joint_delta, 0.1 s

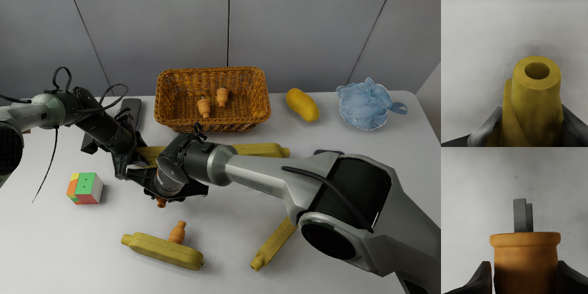R joints 54 135 -99 -1 39 62, 303 128 67, 18 30 -94, -8 -94 -32, 32. L joints -7 125 -79 -31 47 -76, 409 194 35, 4 -38 -92, 100 5 3, 30. Camera 9 3 687, 55 0 -83, 0 -100 0

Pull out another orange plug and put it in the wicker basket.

R447483476575473398468 L499507504504500502526
